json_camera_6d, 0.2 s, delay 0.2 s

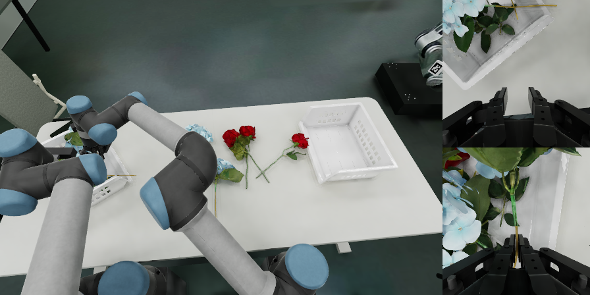R -514 43 1047, -12 66 75, 76 -43 49, 4. L -477 152 811, 2 57 82, 100 -1 -2, 30. Camera 976, -2 -57 -82
{"right": {"position": [-0.514, 0.043, 1.047], "rotation": [-0.640, -0.624, 0.447, 0.759, -0.425, 0.493], "gripper": 0.004}, "left": {"position": [-0.477, 0.152, 0.811], "rotation": [0.009, -0.821, 0.571, 1.000, -0.005, -0.024], "gripper": 0.030}}

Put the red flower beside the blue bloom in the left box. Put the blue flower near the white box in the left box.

{"right": {"position": [-0.517, 0.054, 1.057], "rotation": [-0.643, -0.622, 0.447, 0.757, -0.427, 0.494], "gripper": 0.000}, "left": {"position": [-0.476, 0.153, 0.810], "rotation": [0.017, -0.823, 0.568, 1.000, 0.001, -0.028], "gripper": 0.030}}
